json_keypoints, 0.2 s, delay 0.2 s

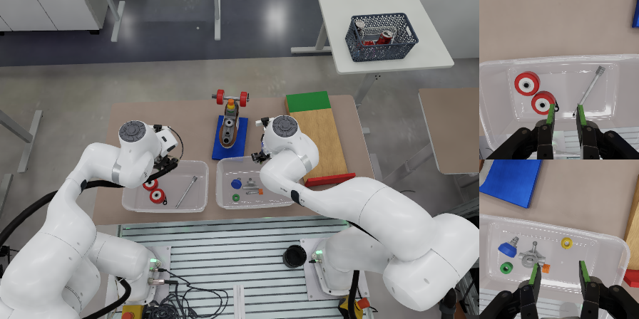R 331 -131 171, 18 3 -98, 24 -97 1, 51. L 307 259 177, 13 -1 -99, -12 -99 0, 30. Camera -146 5 1179, 43 -3 -90, -5 -100 1
{"right": {"points": [308.9, -134.6, 289.1, 322.3, -96.4, 170.7, 339.2, -165.3, 171.7]}, "left": {"points": [292.1, 260.9, 296.4, 304.2, 234.9, 177.3, 310.3, 284.1, 177.5]}}

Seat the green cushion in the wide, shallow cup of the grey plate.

{"right": {"points": [279.7, -111.0, 306.6, 285.6, -74.8, 187.1, 293.2, -144.6, 187.0]}, "left": {"points": [256.6, 268.8, 317.2, 257.6, 243.8, 197.2, 257.8, 293.6, 197.1]}}
